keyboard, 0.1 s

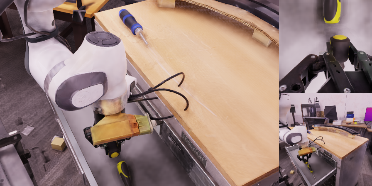R -72 710 547, 0 100 -2, -95 -1 -31, 31. Camera 539, 0 68 73, 100 0 0

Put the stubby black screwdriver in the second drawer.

> f3 x31
